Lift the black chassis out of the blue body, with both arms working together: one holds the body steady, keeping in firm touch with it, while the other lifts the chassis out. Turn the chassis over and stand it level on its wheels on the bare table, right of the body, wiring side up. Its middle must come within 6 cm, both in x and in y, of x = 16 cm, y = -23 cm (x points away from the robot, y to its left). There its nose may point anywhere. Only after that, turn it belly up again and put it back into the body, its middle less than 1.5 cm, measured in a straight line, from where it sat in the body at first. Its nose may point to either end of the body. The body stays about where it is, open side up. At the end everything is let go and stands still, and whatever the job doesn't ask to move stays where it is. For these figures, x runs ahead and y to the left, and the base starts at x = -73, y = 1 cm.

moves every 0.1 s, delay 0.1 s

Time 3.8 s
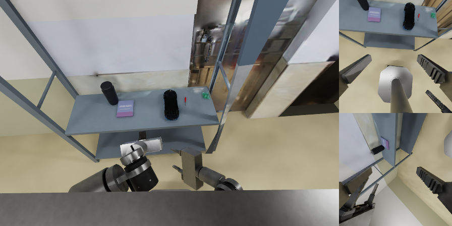C557 R502685306438559552509571430078e579627212 L473674320499586551599493513078e424630247 E500556

R500518500e500518500 L500518500e500518501
R500518500e500518500 L500518500e500518501
R500517500e500518500 L500518500e500517501
R501518500e500517500 L500518500e500517501
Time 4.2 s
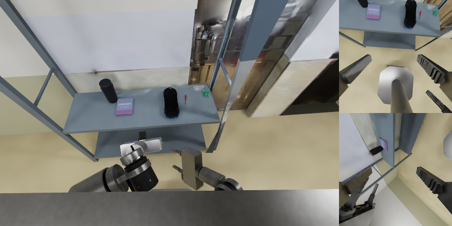C556 R500688306438559552509571430078e578630213 L470677321499586551599493513078e422632247 E500556

R501518500e500518500 L500518500e500518500
R500518500e500518500 L500518500e500518500
R500518500e499518501 L500518500e500518501
R500517501e500518500 L500518500e500518501
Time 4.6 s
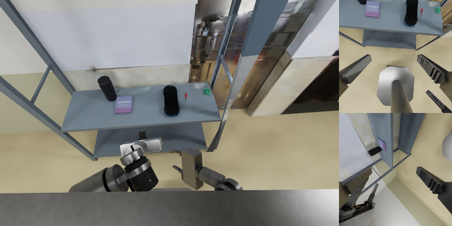C556 R502690309439559552509571430078e579632215 L472679324499586551599494512078e423635251 E500556

R500518500e500518501 L500518500e500518500
R500518500e500518500 L500518500e500518500
R500518500e499518500 L500518500e500518500
R500518500e500518500 L500518500e500518501
